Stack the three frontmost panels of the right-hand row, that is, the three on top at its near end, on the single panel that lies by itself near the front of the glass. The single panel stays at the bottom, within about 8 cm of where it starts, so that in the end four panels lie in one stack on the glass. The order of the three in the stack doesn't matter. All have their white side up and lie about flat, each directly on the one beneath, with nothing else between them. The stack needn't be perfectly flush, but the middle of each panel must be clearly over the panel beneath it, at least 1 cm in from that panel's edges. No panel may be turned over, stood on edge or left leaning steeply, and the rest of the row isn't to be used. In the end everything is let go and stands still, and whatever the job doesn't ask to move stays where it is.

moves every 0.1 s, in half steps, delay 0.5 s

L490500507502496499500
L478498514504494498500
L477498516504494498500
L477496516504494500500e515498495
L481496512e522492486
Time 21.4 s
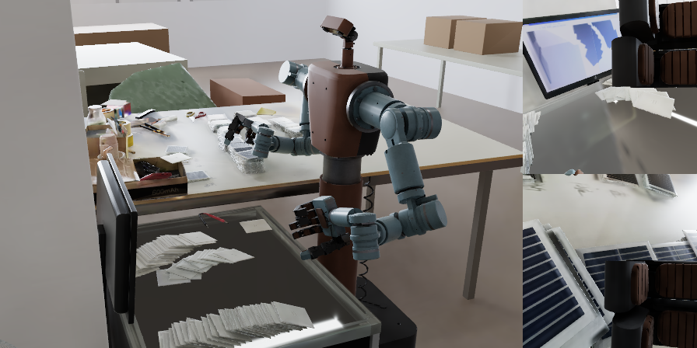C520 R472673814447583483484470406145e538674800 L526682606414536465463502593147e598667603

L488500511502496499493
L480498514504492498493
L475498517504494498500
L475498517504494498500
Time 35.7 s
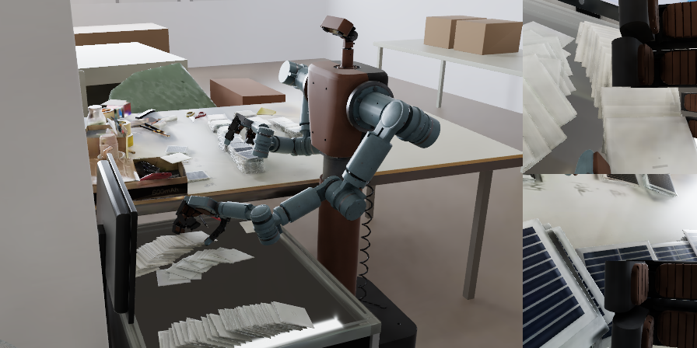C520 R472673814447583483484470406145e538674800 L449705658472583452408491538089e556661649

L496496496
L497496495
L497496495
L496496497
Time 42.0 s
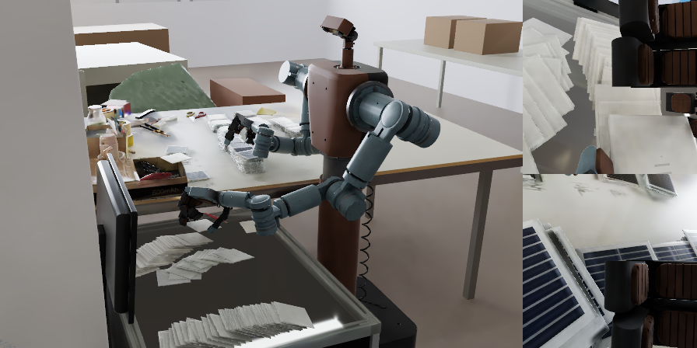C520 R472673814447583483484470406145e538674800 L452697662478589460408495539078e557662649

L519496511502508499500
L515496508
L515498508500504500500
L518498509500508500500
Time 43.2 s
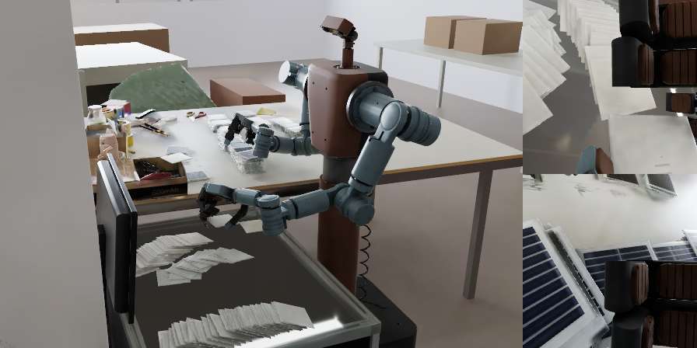C520 R472673814447583483484470406145e538674800 L467698671475591466416497554078e564667649

L520500508502506499500
L521500510502508499500
L519500511500508500500
L515500508
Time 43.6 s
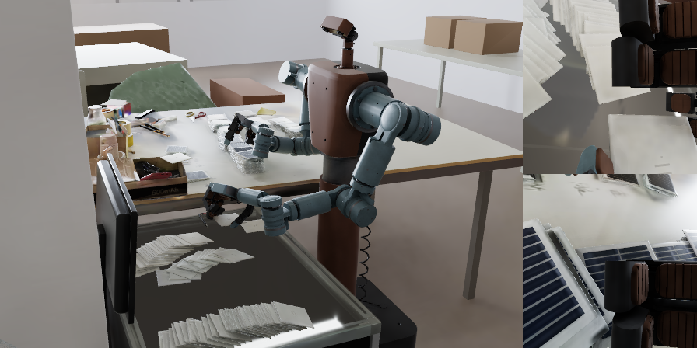C520 R472673814447583483484470406145e538674800 L471698674475592469419498559078e565668649

L515502508500504500500
L516502510502508499500
L515502508502506499500
L514502506500504500500
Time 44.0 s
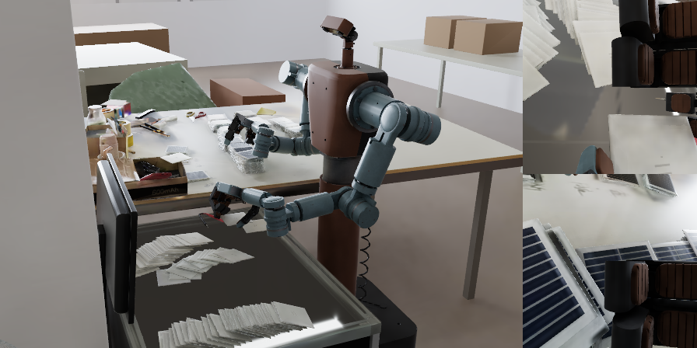C520 R472673814447583483484470406145e538674800 L477699677474592472423498564078e567670649

L513502507500506500500
L510500506
L509500504501504502500
L509500504
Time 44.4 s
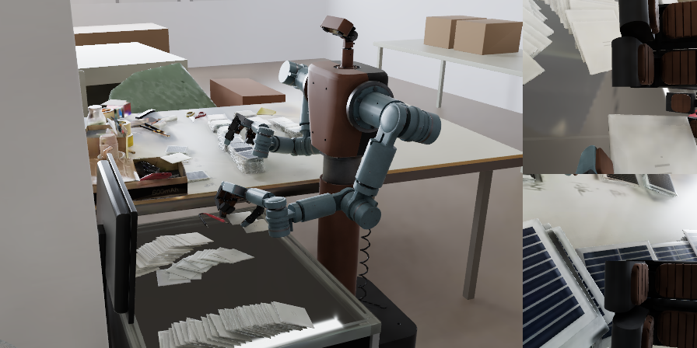C520 R472673814447583483484470406145e538674800 L481700680474593474426498567078e569671649

L506498504500502500500
L504500504
L501498502500502500500
L503498501
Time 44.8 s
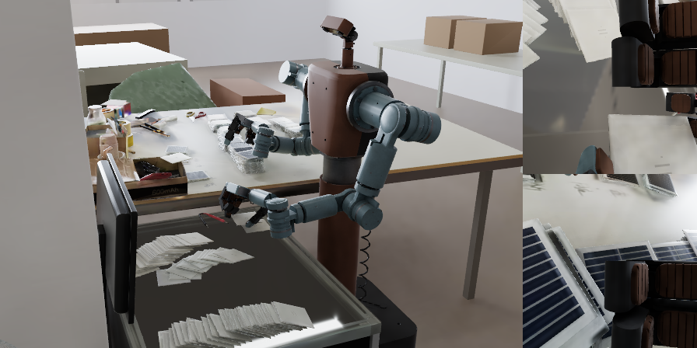C520 R472673814447583483484470406145e538674800 L484701682474593475429499570078e570671649

L503500501
L503500501
L501500502
L500500500
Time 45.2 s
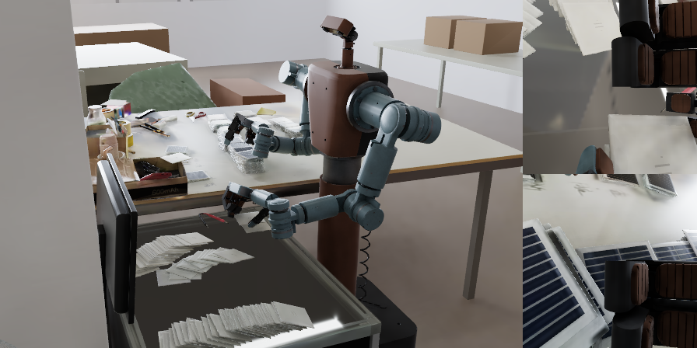C520 R472673814447583483484470406145e538674800 L486701683474594476430499571078e571672649

L500498500
L500498500
L500498500
L500500500
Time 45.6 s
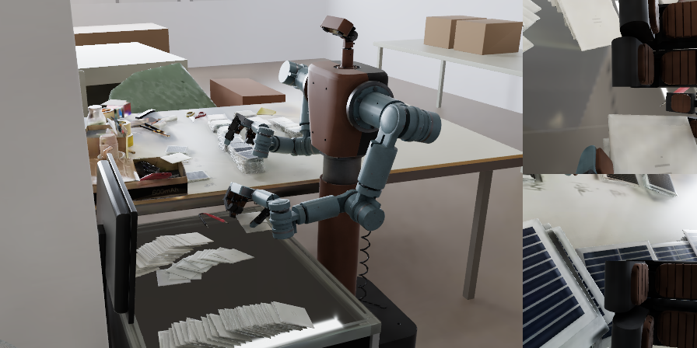C520 R472673814447583483484470406145e538674800 L488702684474594477431499572078e572672649

L500500500
hold
L500498500
hold
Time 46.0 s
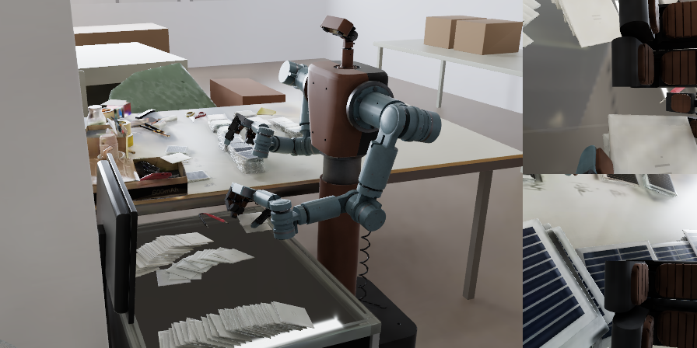C520 R472673814447583483484470406145e538674800 L489702684474594476431499572078e573673650

L500498500
L500498500
L500500500
hold
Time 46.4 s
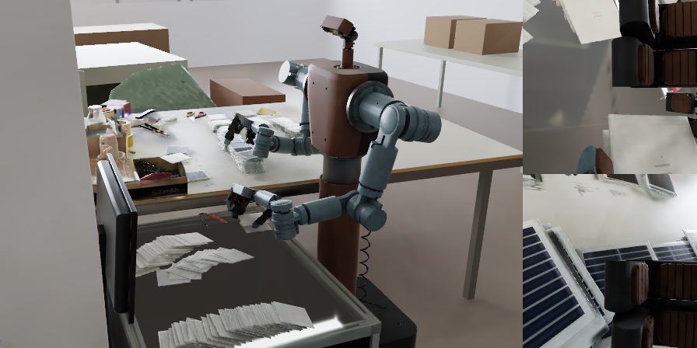C520 R472673814447583483484470406145e538674800 L490703685475594476431499572078e574673650

L497498499
L496496497
L496496497
L496498497
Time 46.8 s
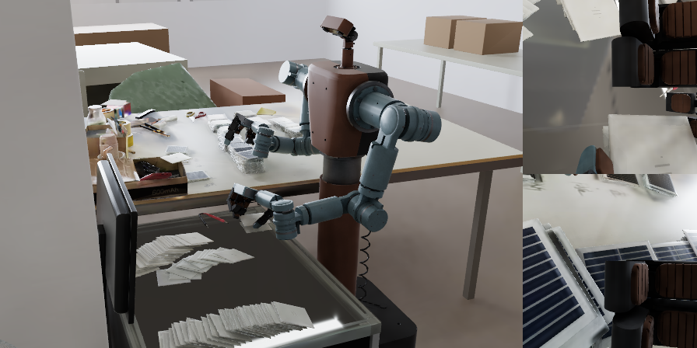C520 R472673814447583483484470406145e538674800 L490703685475594476431499572078e575673650

L495498498
L495496498
L496496497
L496496497
L496498497
L496498497
L496496497
L496496496
L496498497
L496498497
L496496497
L496496497
L495498498
L496498497
L496496497
L496496497
L496498496
L496498496
L496496497
L495496498
L496498497
L496498497
L495500498
L496502500500500504500
L497502499
L497502499
L496500497
L496500497
L496502497
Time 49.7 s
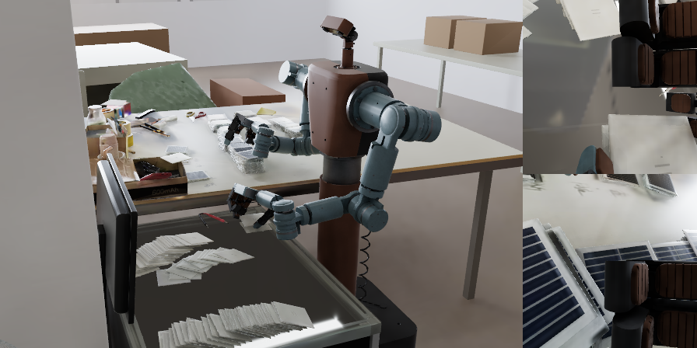C520 R472673814447583483484470406145e538674800 L490703685473593476431499572078e575674651

L496502497
L496502497
L496502497
L495500498
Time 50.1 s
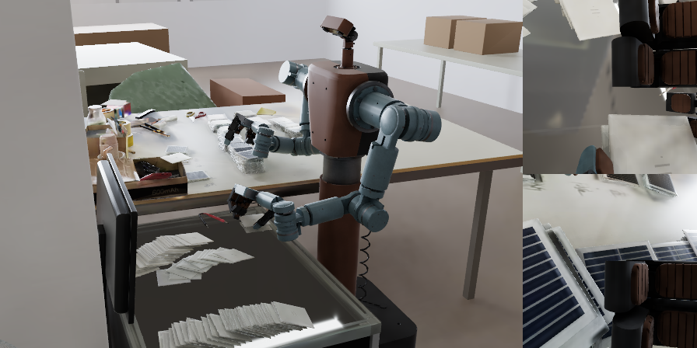C520 R472673814447583483484470406145e538674800 L490704685473593476431498572078e575674651

L494500496
L496502496
L496502497
L496502497
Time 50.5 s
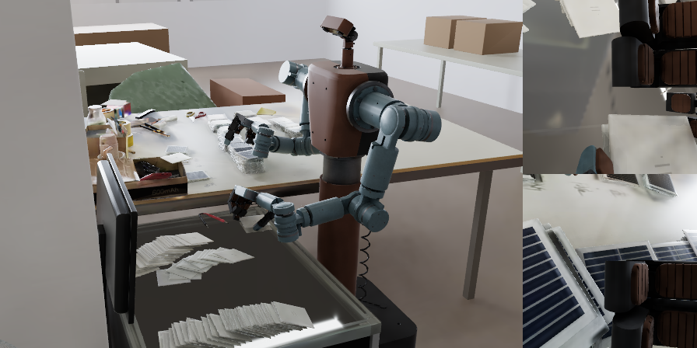C520 R472673814447583483484470406145e538674800 L490705686473593476431498572078e575674651

L496502497
L496502497
L496502497
L500500500
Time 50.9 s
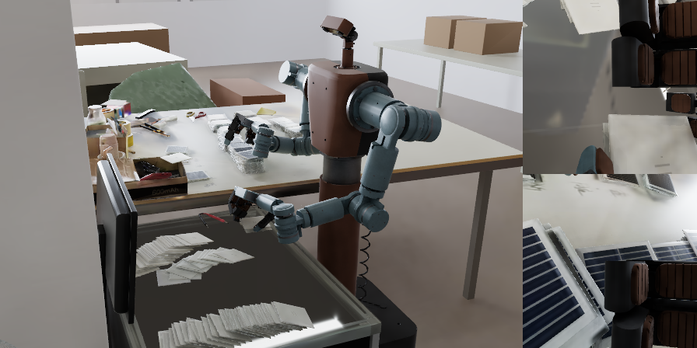C520 R472673814447583483484470406145e538674800 L490706686473593476431498572078e575674651

hold
L496498497
L496496496
L498494496
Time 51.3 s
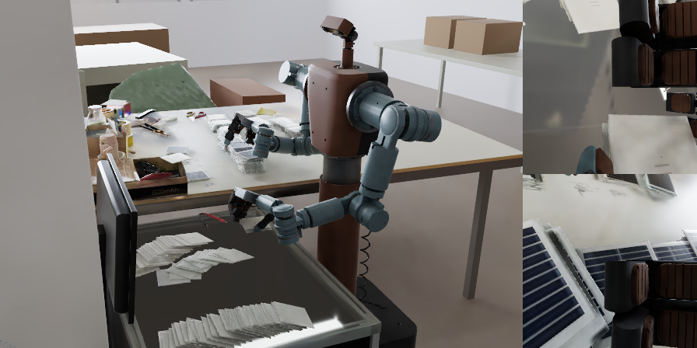C520 R472673814447583483484470406145e538674800 L490707686472593477431498572078e575674651

L496494497
L496494497500500500516
L496492497500500500516
L496492496499500503516
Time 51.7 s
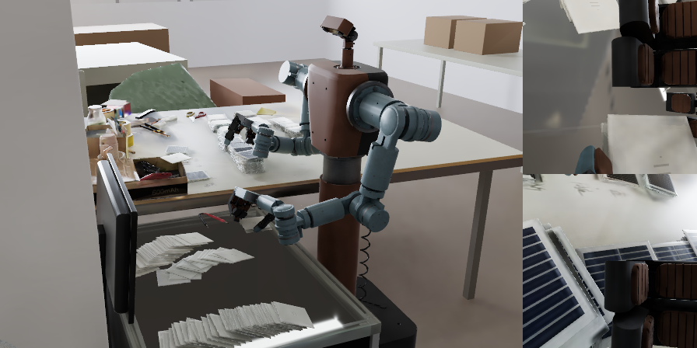C520 R472673814447583483484470406145e538674800 L490707686472593477431497572078e576674651

L496492496499500503513
L496486497500500500516
L496482497500500500512
L491472496499500503509
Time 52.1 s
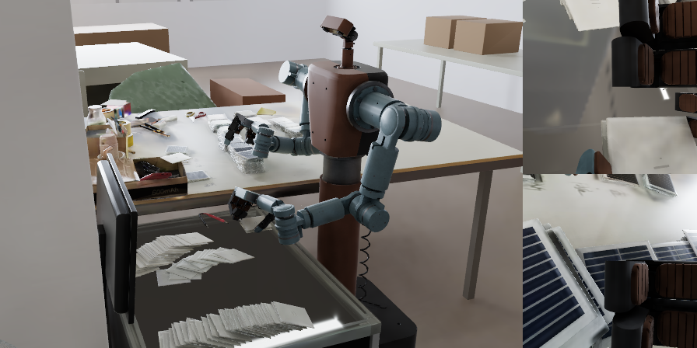C520 R472673814447583483484470406145e538674800 L491707686474594477431498572089e576674651

L490464494499498503506
L481456485
L470452477
L478470484
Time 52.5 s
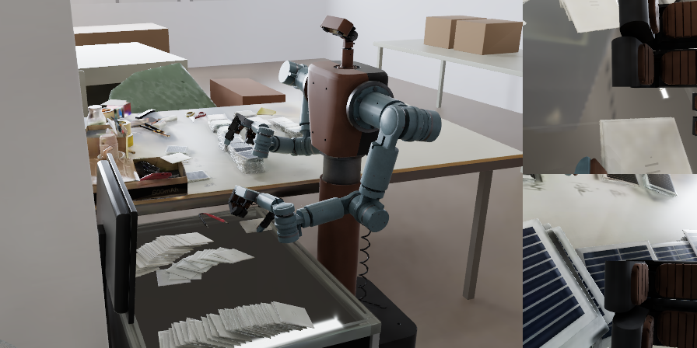C520 R472673814447583483484470406145e538674800 L491705686474594478431498572108e575674651

L490490494
L496498497
L496498497
L496496497
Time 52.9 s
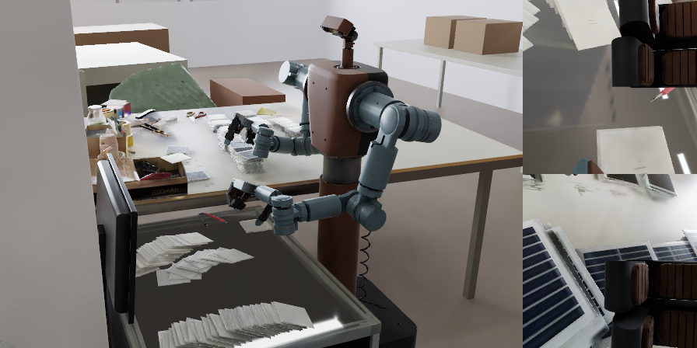C520 R472673814447583483484470406145e538674800 L489697685474594477431498572113e573673650

L496496497
L496498497
L496498497
L496496497
L496496497
L496496497
L496498497
L496498497
L496496497
L496496497
L496496497
L496496497
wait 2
L489500492498498501500
L480500488497494504500
L476498488497492504500
L478498487499492503500
L484498490
L484500490499496503500
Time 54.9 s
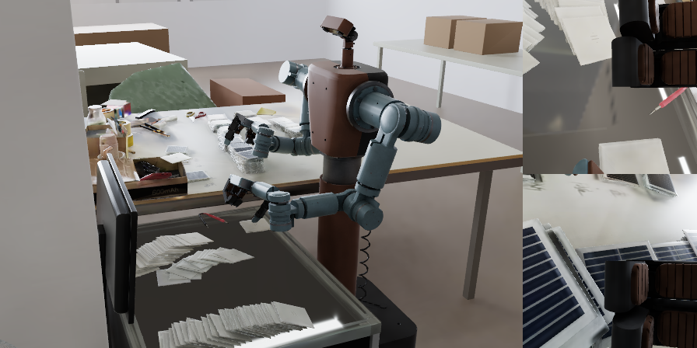C520 R472673814447583483484470406145e538674800 L486695683473593476430498572113e570671649

L478500487497492504500
L477500485496492502500
L478498487497494504500
L476498488497492504500
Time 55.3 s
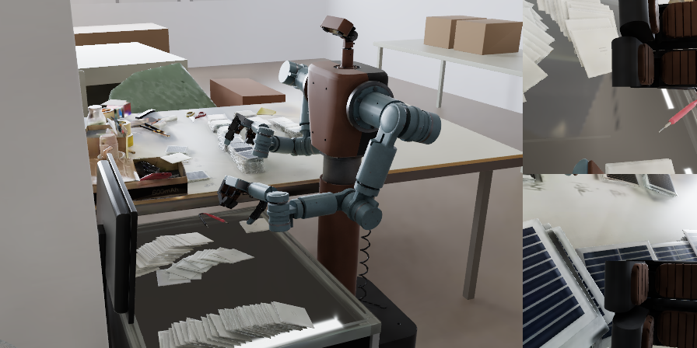C520 R472673814447583483484470406145e538674800 L482695680472592473427497568113e569671648

L478500487497492504500
L478500487497492504500
L478498487499492503500
L478498487497494504500
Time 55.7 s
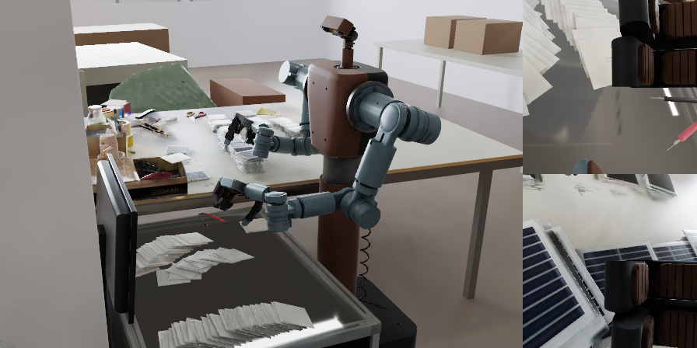C520 R472673814447583483484470406145e538674800 L477695677471591470424497564113e568670648

L478502487497494504500
L478502487499492503500
L478500487499492503500
L477500485497492504500
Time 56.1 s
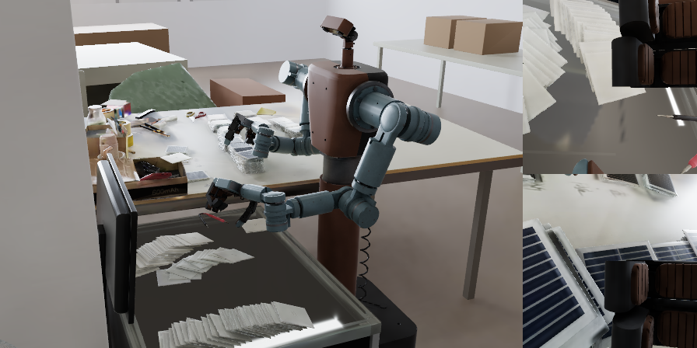C520 R472673814447583483484470406145e538674800 L472695674471590466420496560113e567669649

L477500485497492504500
L478500487497494504500
L480502488497494504500
L479502486497492504500
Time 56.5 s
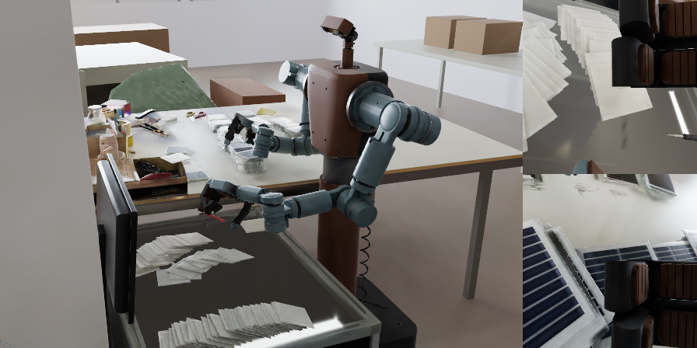C520 R472673814447583483484470406145e538674800 L467695671471588463417495555114e565668649

L478504487499492503500
L478504487499492503500
L479504486498494501500
L482502487496494502500
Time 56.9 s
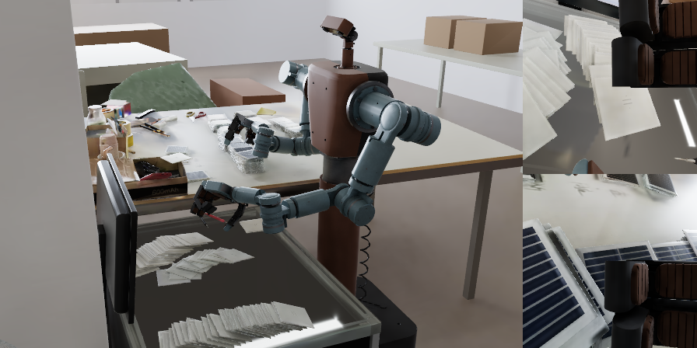C520 R472673814447583483484470406145e538674800 L462696667470586460414494551114e564667649

L483502488497494504500
L485504492499496503500
L487502491501496502500
L488500490499496503500
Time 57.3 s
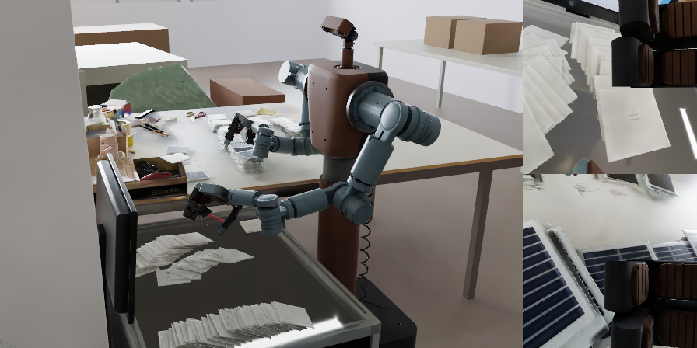C520 R472673814447583483484470406145e538674800 L458697664471585457411493546114e562666650

L489502492498496501500
L491502496
L491502496500498500500
L493502495
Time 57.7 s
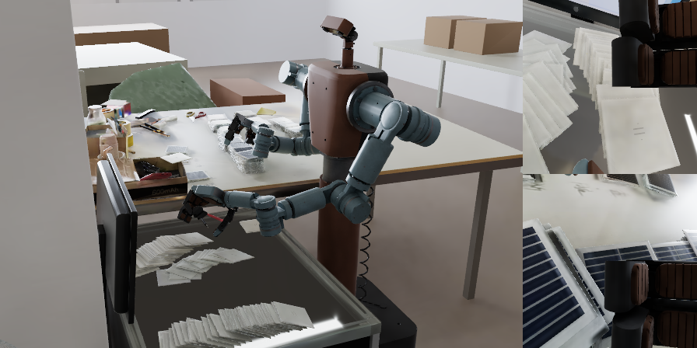C520 R472673814447583483484470406145e538674800 L454697662471584454410492542114e561665650

L493502495
L493502495
L494502496
L496502496499498503500
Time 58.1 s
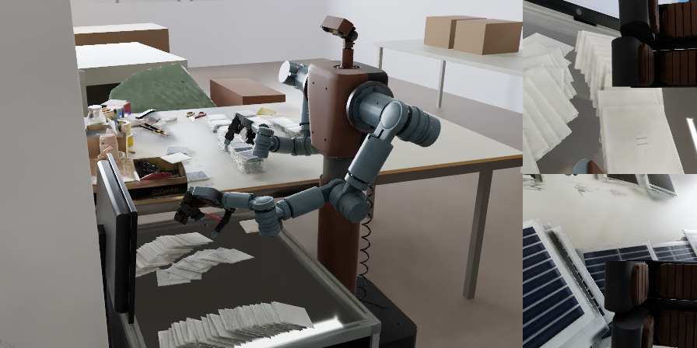C520 R472673814447583483484470406145e538674800 L452698660472583452409492540114e559663650

L496500496
L496502497
L496502497
L496502497
